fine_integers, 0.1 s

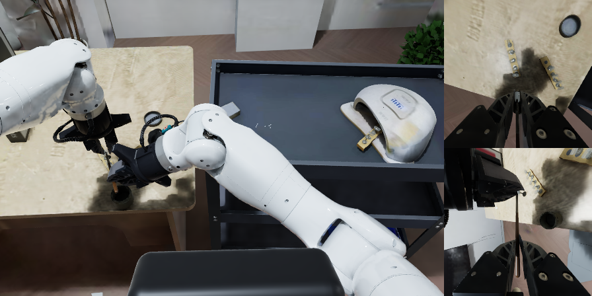R 413 230 144, 2 80 -60, -7 -60 -80, 4. L 504 266 109, -1 0 -100, 36 -93 0, 8. Camera 4 12 832, 58 -2 -82, -2 -100 1
41308,22962,14388,-22109,905,153,400,50441,26628,10943,30883,5700,-90,760

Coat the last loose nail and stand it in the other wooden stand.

42419,23351,14183,-22105,917,117,0,50437,26619,10943,30869,5696,-118,138
